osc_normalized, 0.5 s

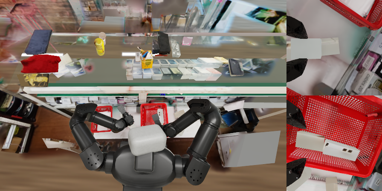R 258 -135 129, 30 -12 -94, 33 -92 23, 69. L 318 165 84, 21 16 -97, 60 -80 0, 44. Camera 51 7 1280, 40 2 -92, 6 -100 0

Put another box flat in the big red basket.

[0.259, -0.340, 0.025, 0.071, 0.040, 0.565, -0.49, 0.055, -0.138, 0.262, 0.005, -0.003, -0.121, 1.00]
